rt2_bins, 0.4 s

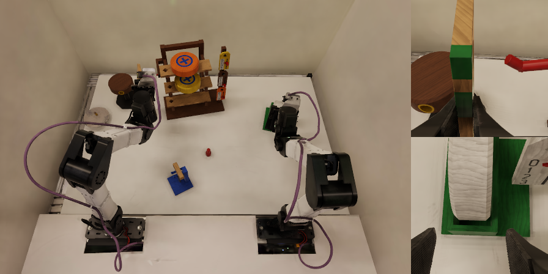R 416 -319 110, 87 -19 -46, -22 -98 -2, 52. L 499 239 235, 96 27 4, 27 -93 -23, 10. Camera -166 -8 964, 50 -1 -86, 0 -100 1

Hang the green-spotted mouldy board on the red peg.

0 128 128 128 128 128 128 94 129 124 127 135 131 125 255
